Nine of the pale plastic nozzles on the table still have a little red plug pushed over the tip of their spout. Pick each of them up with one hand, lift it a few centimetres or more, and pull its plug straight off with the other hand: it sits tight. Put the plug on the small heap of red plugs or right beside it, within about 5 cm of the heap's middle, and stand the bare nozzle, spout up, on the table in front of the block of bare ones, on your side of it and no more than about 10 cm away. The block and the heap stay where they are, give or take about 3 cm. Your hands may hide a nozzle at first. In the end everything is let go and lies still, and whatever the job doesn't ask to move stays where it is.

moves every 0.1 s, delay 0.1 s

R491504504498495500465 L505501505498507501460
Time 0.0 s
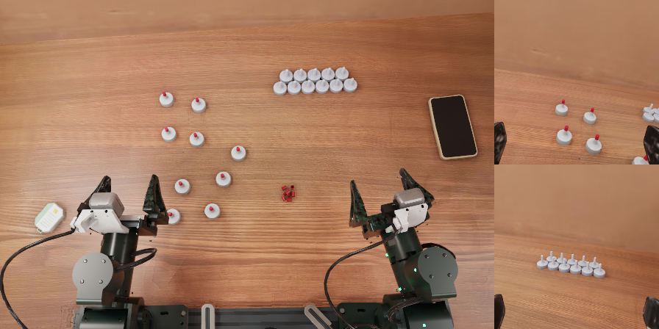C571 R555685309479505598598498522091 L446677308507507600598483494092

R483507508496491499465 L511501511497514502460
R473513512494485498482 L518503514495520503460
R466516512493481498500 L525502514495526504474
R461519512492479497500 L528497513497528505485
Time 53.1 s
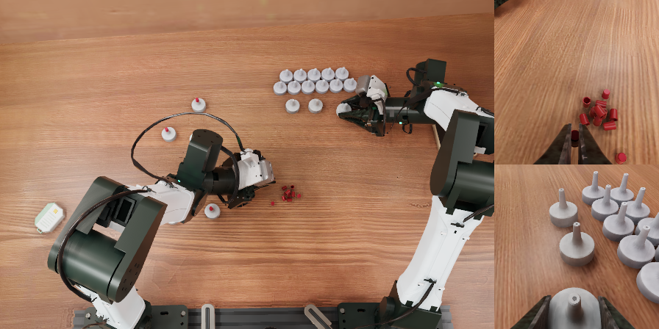C571 R550725364416546527531502595031 L510719315584553514515501401007

R492505522 L504525503497496503494
R494500517 L501516503498497502514
R497497513 L499508503499498501511
R499497511 L500502503500498501507
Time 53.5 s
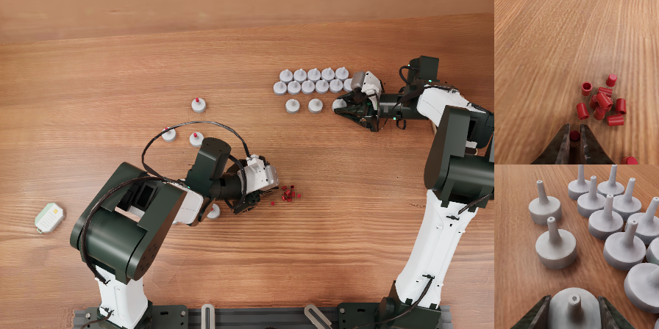C571 R548727367415546527532504595031 L511725315582555515518499402018

R499497510 L500501503
R499497510502500498490 L500501503
R499497510502500498490 L499501502
R499497510502500498514 L500501502
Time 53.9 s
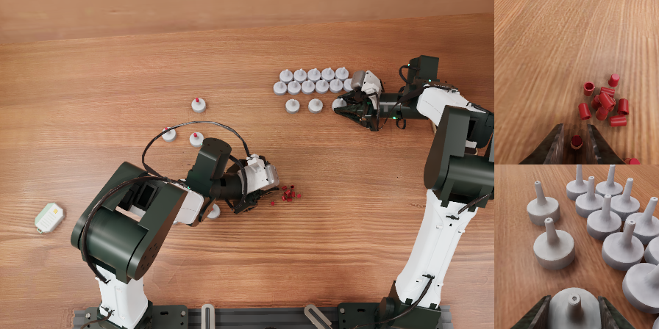C571 R548727368415546527532504595033 L511725316582555515519499402017

R499497508502500498512 L500501502
R499497508502500498508 L499501502
R499497507 L500500502
R499497507 L500500502
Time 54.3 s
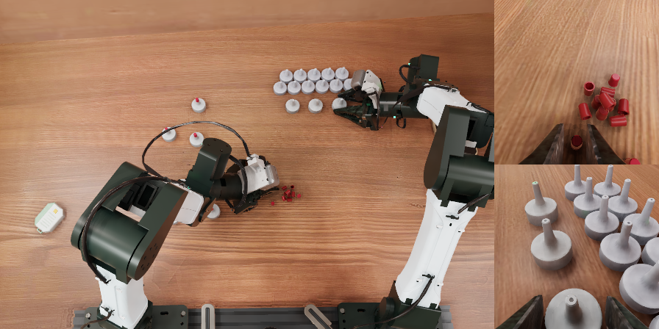C571 R548727368415546527532503595042 L512725316582555516519500402017

R499497507 L499501502
R499497507 L502486506504500498500
R499497507 L504471509508500496500
R499498507 L504468510509500496500
R501483508505501498500 L494462509508499496500
R502467510508501497500 L482463505505499498500
R504454511511501497500 L473469506503498498500
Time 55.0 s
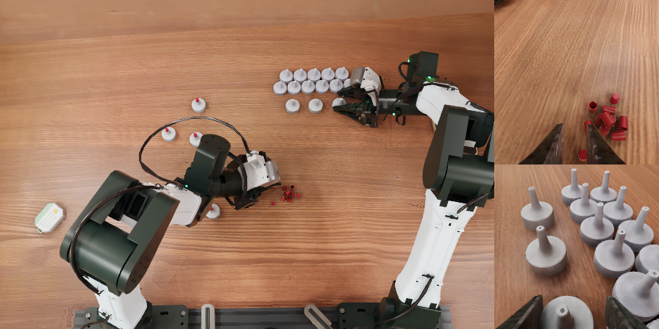C571 R548725369416546528532501595042 L509716317583553519521502402017

R504440512515501496500 L469473511505498497500
R504443511514501497500 L476483508504500497500
R507444505510499498500 L475488507503501498539
R511447500505497499500 L472488509503500497539
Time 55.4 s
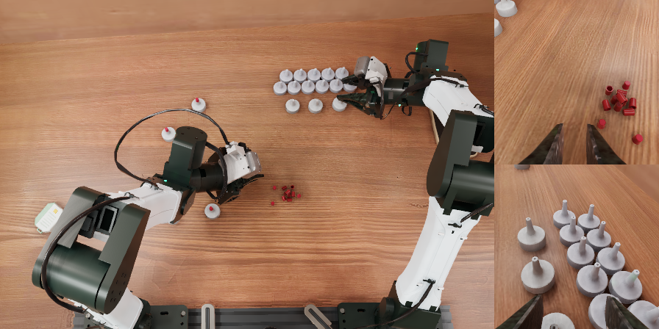C571 R549713371416546530531495595042 L500714320582553522525501403046

R511456501506498499500 L478486510505501497519
R510450501510495499500 L477484512506501497500
R509446494508493501500 L474483513505501497500
R508453498510494501500 L480481515507501497500
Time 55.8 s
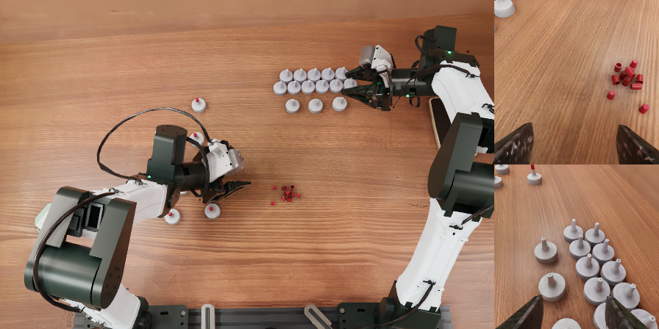C571 R550701369415547523526499597042 L491715322581554523529497404056

R498463495512493501500 L479478519509501496500
R488471484507492501500 L475479519508501496500
R479473477505491502500 L467480522507499497500
R472471476507491502500 L466481523508500497500
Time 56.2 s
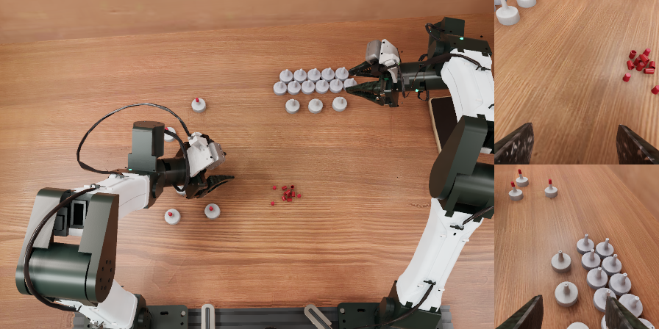C571 R548698365413546518520499598042 L483713325581553526532497405056

R466471473506490502500 L466483523508500497500
R465474469504490503500 L465486522507500497500
R467479469502490503500 L464488521507500497500
R468481468501491503500 L463488521507500497500
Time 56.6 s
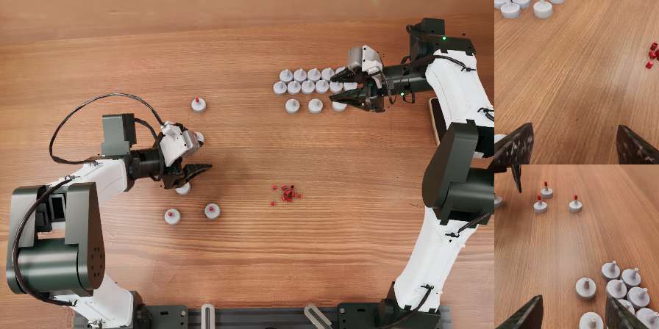C571 R535694356411545508508499600042 L470711331580552529537495407056

R468480469501491503484 L463488522508500497500
R468480468501491503484 L463487522508500498500
R468485470501491503491 L463487522508500498500
R468491471501491503500 L462487522508500498500
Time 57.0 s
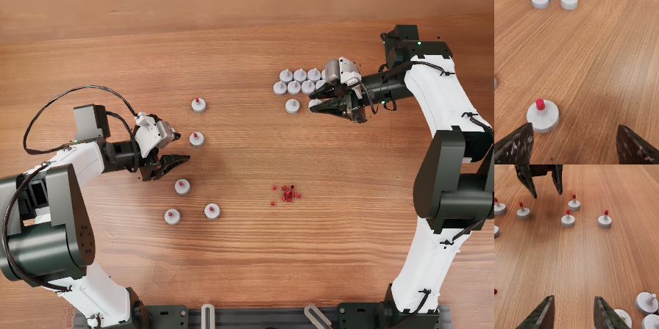C571 R524693348410544497497502600027 L458711336580551532540494409056

R472500478501492503500 L463489522509499498500
R478505484501493502500 L466490520509499499500
R486504490501495502500 L473490516507500499500
R490507494501497502500 L479494515507500498500
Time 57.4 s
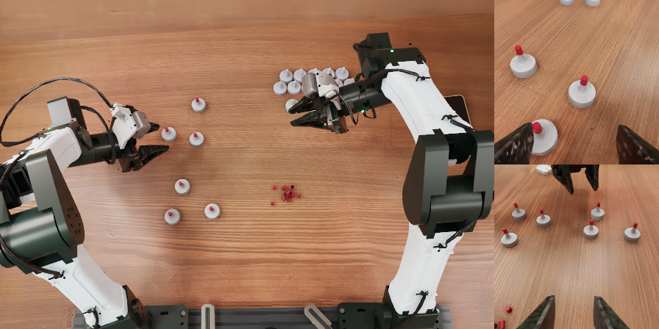C571 R517694343411544490490502599027 L449710340579550534542495409056

R493510495 L483497516507500498500
R493512495 L486499514505499498500
R494511494497500502500 L488498513504499498500
R496508495497500502500 L492497511504499498500
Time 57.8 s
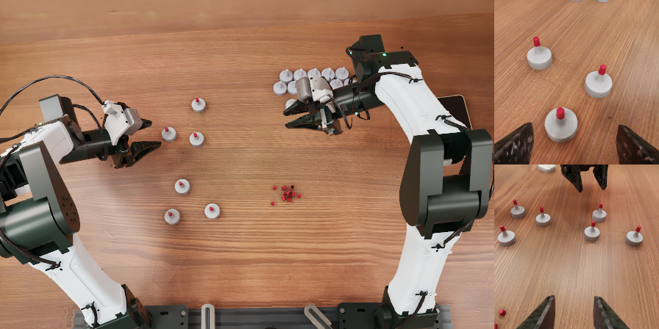C571 R515696344411544491489498599027 L446712343579550535543497410056

R498506494496500502500 L495498510504499498500
R499504495496500502500 L497499509504499498500
R499503495497501502500 L500501507502499497500
R499503496497501502500 L501502504501500496500
